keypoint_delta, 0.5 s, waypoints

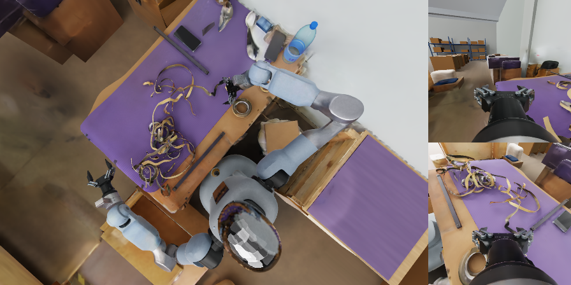R 37 1001 351, -56 83 -4, -26 -12 96, 103. L -610 952 -38, -55 24 80, 82 1 57, 103. Camera 1739, 0 100 8, 100 0 0

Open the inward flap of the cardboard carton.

R666517463504495490528523497
